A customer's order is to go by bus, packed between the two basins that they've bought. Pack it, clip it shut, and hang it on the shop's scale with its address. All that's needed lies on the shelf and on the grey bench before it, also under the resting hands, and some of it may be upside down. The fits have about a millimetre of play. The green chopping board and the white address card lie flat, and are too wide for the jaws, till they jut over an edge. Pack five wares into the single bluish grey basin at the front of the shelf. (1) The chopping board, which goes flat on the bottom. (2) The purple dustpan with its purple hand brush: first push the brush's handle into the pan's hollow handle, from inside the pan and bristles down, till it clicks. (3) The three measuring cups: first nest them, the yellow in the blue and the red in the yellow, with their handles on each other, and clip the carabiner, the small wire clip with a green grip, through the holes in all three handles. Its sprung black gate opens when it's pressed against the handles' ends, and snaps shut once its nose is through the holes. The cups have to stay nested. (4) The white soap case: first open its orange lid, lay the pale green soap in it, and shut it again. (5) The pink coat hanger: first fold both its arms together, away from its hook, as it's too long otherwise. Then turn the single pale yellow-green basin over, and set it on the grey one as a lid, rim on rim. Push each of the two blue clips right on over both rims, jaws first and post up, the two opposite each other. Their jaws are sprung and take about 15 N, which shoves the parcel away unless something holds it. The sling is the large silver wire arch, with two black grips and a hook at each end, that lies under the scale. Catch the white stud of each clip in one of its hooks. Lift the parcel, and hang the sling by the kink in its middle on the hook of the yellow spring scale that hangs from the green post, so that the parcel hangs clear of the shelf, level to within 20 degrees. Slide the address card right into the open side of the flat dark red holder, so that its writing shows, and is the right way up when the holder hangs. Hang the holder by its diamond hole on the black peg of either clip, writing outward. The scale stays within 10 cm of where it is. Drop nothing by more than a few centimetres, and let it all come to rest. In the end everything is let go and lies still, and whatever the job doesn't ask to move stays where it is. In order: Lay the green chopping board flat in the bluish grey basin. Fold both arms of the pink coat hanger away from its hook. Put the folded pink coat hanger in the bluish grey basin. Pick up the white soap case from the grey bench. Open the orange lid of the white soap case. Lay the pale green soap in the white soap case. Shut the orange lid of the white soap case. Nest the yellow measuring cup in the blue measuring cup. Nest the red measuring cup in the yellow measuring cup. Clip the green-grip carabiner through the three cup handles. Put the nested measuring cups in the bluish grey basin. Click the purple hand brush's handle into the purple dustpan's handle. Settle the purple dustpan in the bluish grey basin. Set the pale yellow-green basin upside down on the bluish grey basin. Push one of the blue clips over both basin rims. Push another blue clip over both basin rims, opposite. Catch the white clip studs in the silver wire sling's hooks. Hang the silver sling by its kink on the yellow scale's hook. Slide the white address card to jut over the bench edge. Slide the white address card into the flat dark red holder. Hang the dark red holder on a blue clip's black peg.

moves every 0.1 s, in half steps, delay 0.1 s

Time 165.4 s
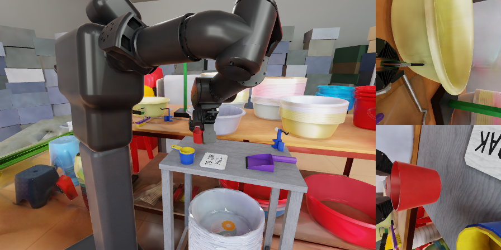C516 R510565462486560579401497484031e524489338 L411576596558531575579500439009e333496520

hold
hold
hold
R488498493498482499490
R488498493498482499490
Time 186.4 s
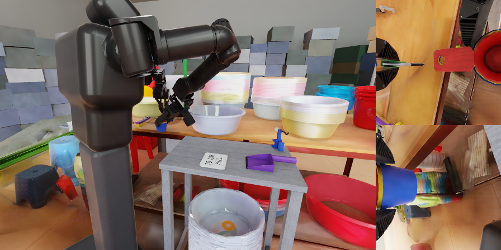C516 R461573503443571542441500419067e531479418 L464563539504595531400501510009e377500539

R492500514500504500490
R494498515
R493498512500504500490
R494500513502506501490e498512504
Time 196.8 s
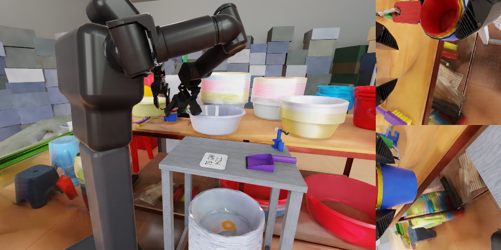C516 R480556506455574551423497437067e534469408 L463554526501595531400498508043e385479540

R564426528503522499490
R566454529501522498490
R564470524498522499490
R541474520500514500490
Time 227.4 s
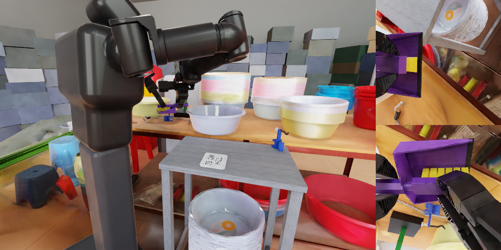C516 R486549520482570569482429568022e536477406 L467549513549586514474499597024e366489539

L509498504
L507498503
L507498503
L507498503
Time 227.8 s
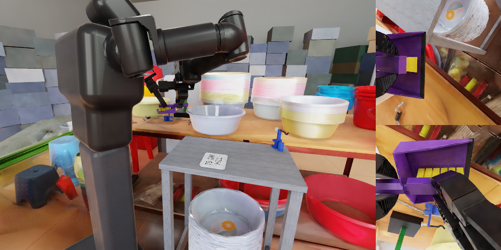C516 R486549520482570569482429568022e536477406 L469549513549586514474499597024e368489539

L509498504
L509498504
L509498504
L507498503
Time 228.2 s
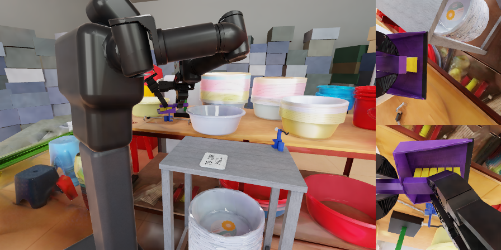C516 R487549520483570569482429568022e536477406 L470549514549586514475499597024e369489539

L505498502
R496500498 L504498502
R494500499 L499498502
R494500499 L497498501
R496500500 L496498500
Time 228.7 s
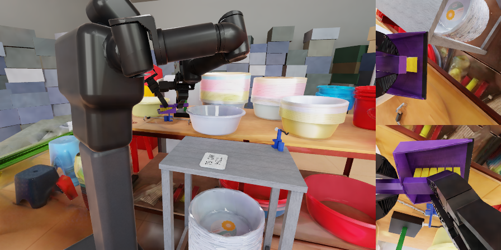C516 R487549520483570569482429568022e536477406 L470549514549586514475499597024e369489539

hold
hold
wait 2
L502498501500500500520
L500498500500500500520
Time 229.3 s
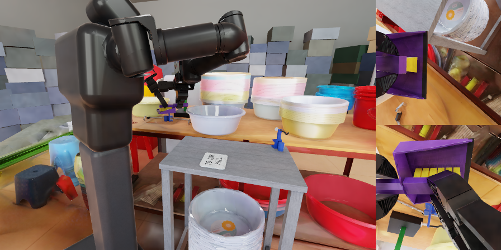C516 R486549520482570569482429568022e536477406 L469549514549586514474499597025e369489539

L500498500500500500518
R504500500 L500498500500500500508
L500498500
L499500502
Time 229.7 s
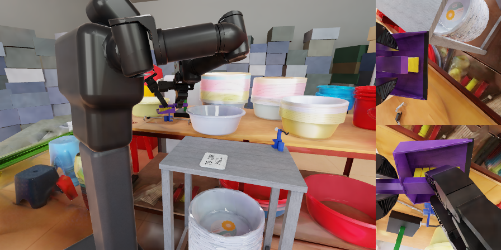C516 R486549520482570569482429568022e536477406 L469549513549586514474499597042e368489539

L499500502
hold
L494490499
L488480497
L487474499
L487472499
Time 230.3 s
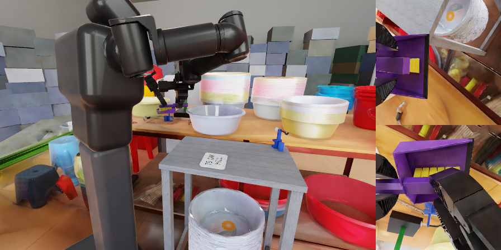C516 R486548520482570569482429568022e536477406 L468545513549586513474500597042e367488539

L485472500
L485474500
L486474498
L486474498
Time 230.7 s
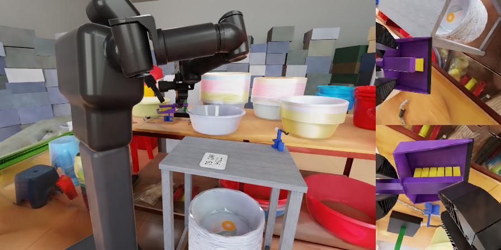C516 R486549520482570569482429568022e536477406 L465540512549586513474500597042e365486538

L487474499
L487474499
L491484500
L497494501
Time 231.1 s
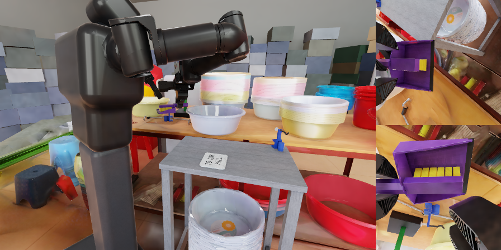C516 R486549520482570569482429568022e536477406 L462536511549586514474499597042e363484538

hold
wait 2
R526494509499504502490
R555488520497506501490
R565482526499508502490
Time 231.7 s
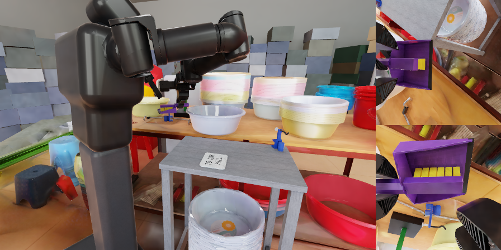C516 R491548521483571568483430569022e536477406 L462536511549586514474499597042e363484538

R564482528499508502490
R565486526499508502490
R563484526499508502490
R564488524497508501490
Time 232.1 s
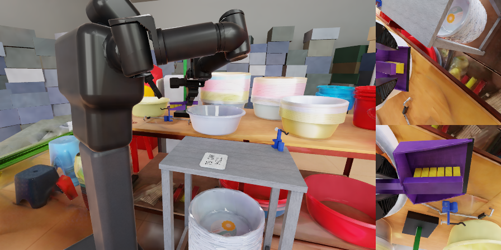C516 R504545526485572568488430571022e536477405 L462536511549586514474499597042e363484538

R567490525497510501490
R561492525499508502490
R562496523499508502490
R566502523497510503490
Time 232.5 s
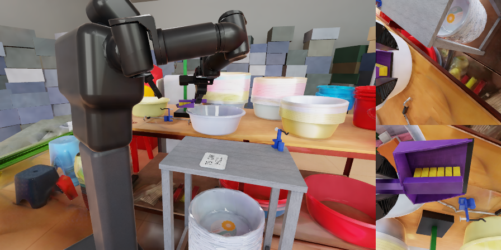C516 R517544531489573568493431573022e536477407 L462536511549586514474499597042e363484538

R562502523497508503490
R560506522497508501490
R563512521497508501490
R557514521497508501490
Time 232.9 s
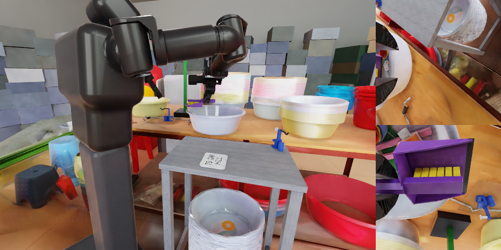C516 R530545535492574566498433574022e535479410 L462536511549586514474499597042e363484538

R536510513497506501490
R522512510498504499490
R521516512
R522520510498504499490
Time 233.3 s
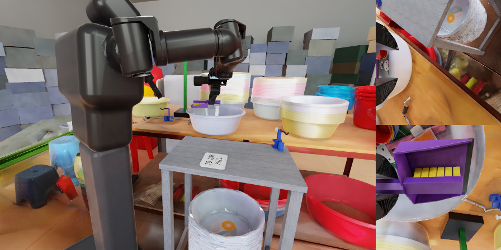C516 R537547538495575566500434575022e533481414 L462536511549586514474499597042e363484538

R520518509
R513514506
R511514505498502499490
R509512504
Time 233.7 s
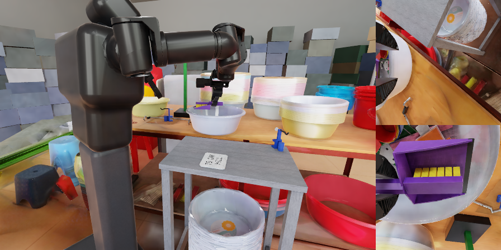C516 R541549539497576565502435576022e532483416 L462536511549586514474499597042e363484538

R507510503
R510512502
R507512503497502501490
R505510502
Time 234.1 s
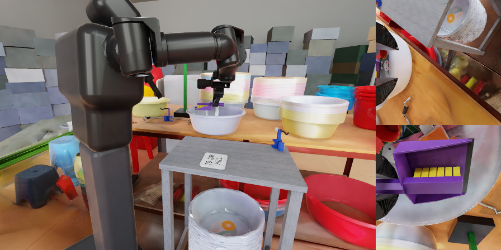C516 R543551540497576565502435576022e532483418 L462536511549586514474499597042e363484538

R501506503
R498504499
R496504500
R496502500
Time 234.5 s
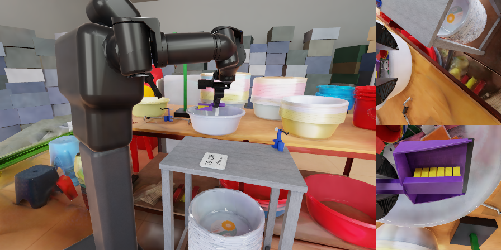C516 R543551540497577564503436577022e531485419 L462536511549586514474499597042e363484538

hold
R497504501
R497504501
R497502501
R496502500
R496502500
R496502500
R496502500
R496502500
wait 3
R498524499
R497546497
R496556494
R500546496
R499534497
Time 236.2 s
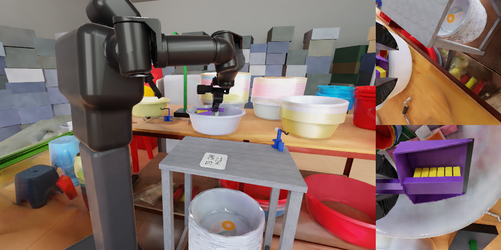C516 R542560540497577564503436577022e531488419 L462536511549586514474499597042e363484538

R501528498
R501524498
R501520498
R501516498
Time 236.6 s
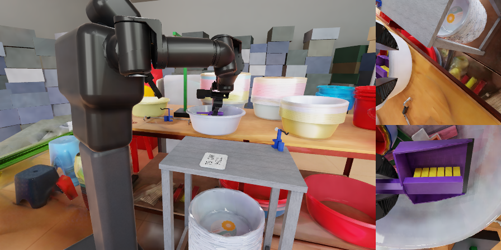C516 R542565539497577564503436577022e531490420 L462536511549586514474499597042e363484538

R503510499
R503510499
R502510501
R500514500
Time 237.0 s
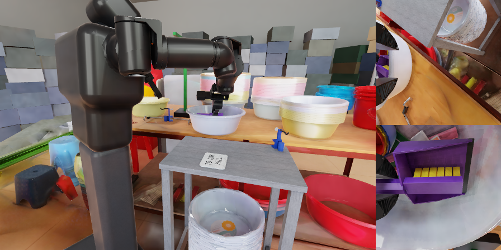C516 R542567539497577564503436577022e530491420 L462536511549586514474499597042e363484538

R502512501
R502508501501500498514
R502502501501500498512
R500500500500500500510
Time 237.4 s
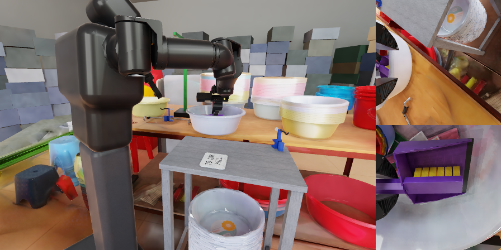C516 R542569539498576564503436576030e530492420 L462536511549586514474499597042e363484538

hold
hold
hold
hold
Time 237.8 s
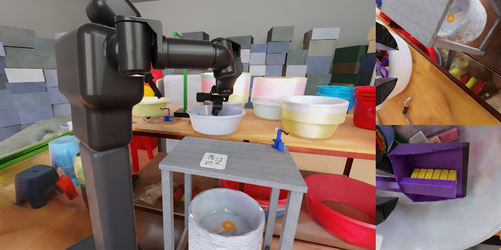C516 R542569539498576564503436576033e530492420 L462536511549586514474499597042e363484538

hold
hold
hold
hold
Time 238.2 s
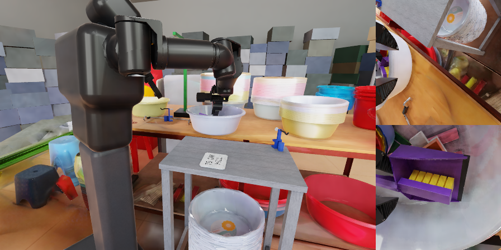C516 R542569539498576564503436576033e531491419 L462536511549586514474499597042e363484538

R515474480
R530446463
R518430455503500508500
R490432454506496520500
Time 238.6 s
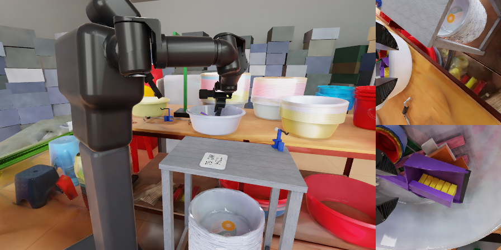C516 R545561533496576564505436576033e534488413 L462536511549586514474499597042e363484538

R464440453509496530500
R455446454509498534500
R443450455510494537500
R448452455510496537500
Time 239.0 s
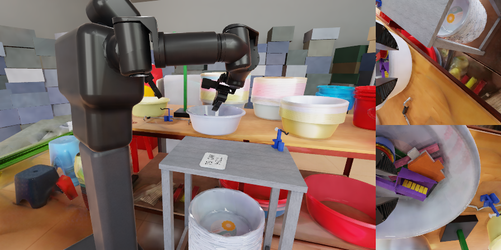C516 R536549523475568569519434572033e538486401 L462536511549586514474499597042e363484538

R471476472505498519500
R489494491
R496500500
hold
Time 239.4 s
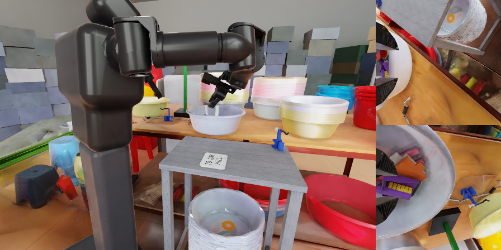C516 R533546519469564570524434571033e539487395 L462536511549586514474499597042e363484538

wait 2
L499504506e500502500
L499514522504496500500e496510498
L498530545509490500500e490522498
L495546561513486499500e485530495
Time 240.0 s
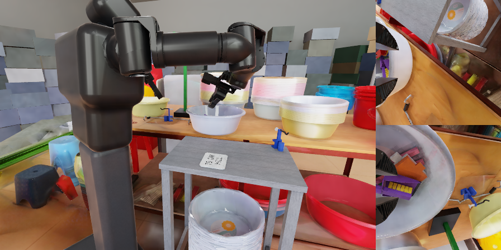C516 R533546519469564570524434571033e539487395 L462538516549585519472495596042e361486537

L488558578518484499500e479536493
L477566588522482501500e474540491
L463570593524482504500e471538487
L452572595525482507500e468536484
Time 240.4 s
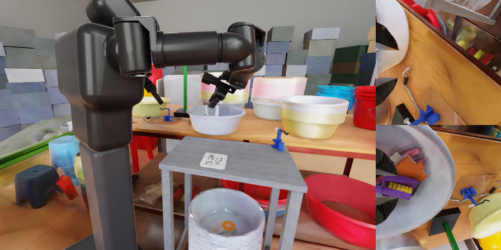C516 R533546519469564570524434571033e539487395 L459550536546579540460478589042e356493535

L440570596528482510500e466532483
L431566592530482511500e465526480
L426556583530484511500e465518480
L427546573527488512500e467512481
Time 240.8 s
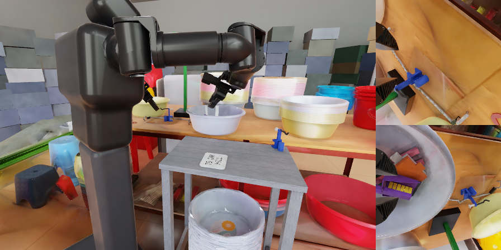C516 R533546519469564570524434571033e539487395 L446561557535569563452455575042e350498532

L434536561525492513500e474508484
L442528547521494512500e480504487
L455520533516496509500e484502491
L472512518508498506500e492502494
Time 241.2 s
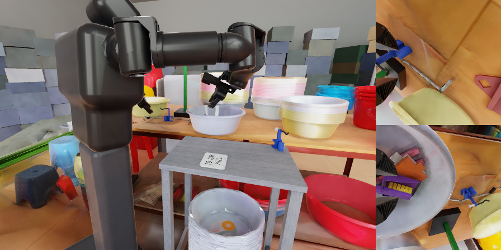C516 R533546519469564570524434571033e539487395 L435566567528559575453440565042e345500529

L489506506e498502499
L493504501
L496504500
L497504501
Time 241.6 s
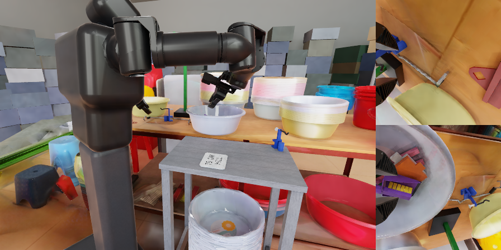C516 R533546519469564570524434571033e539487395 L434566568527559576453439564042e344500528

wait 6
L494502504502498501500e500502500
L481504518507496503500e496502498
L462506538516496509500e490500493
L440510552522494514500e483496490
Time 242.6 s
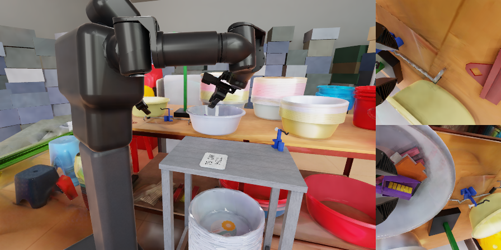C516 R533546519469564570524434571033e539487395 L430567572524555580454434559042e343500527

L424510558528494517500e480492487
L416506561532496521500e478488486
L411500559535498524500e480484487
L414494556537502525500e481480487
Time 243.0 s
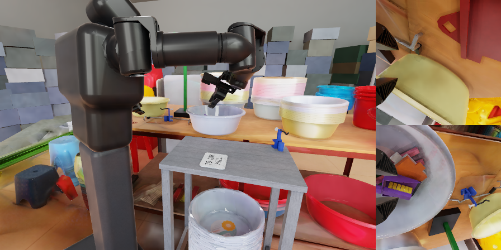C516 R533546519469564570524434571033e539487395 L414567586516536592463416539042e339497525

L423488547536508527500e483478490
L436482537535512529500e488476493
L451480527534516528500e493476497
L466482518530518526500e497476501
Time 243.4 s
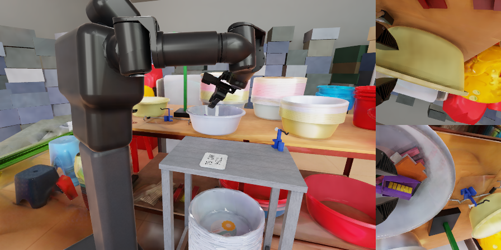C516 R533546519469564570524434571033e539487395 L402562595520512597483403516042e336493524

L479486508524520524500e503476503
L490492502520518520500e505480504
L495494498513514515500e505488504
L499498497508508508500e503492503
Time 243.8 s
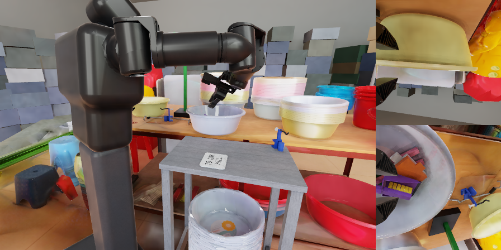C516 R533546519469564570524434571033e539487395 L399559596532501595498400502042e336490524

Le502498501
hold
hold
hold
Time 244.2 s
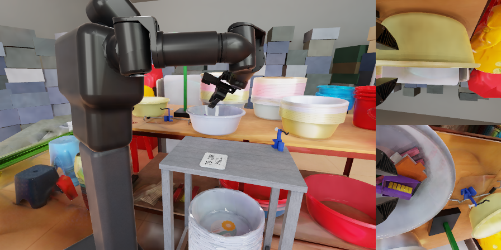C516 R533546519469564570524434571033e539487395 L399559596533500594500400500042e337490524

hold
L503498512500500500484
L507498523500500500484
L511496529501500498488
L511496529501500498495
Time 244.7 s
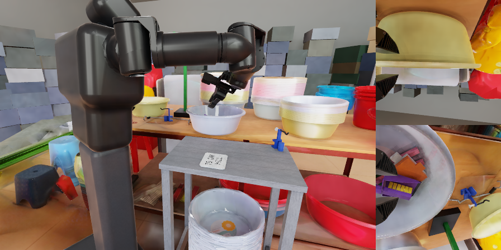C516 R533546519469564570524434571033e539487395 L400559599533501594500400501029e336491524

L508496521
L508496521
L508498526
L509496528502500501492
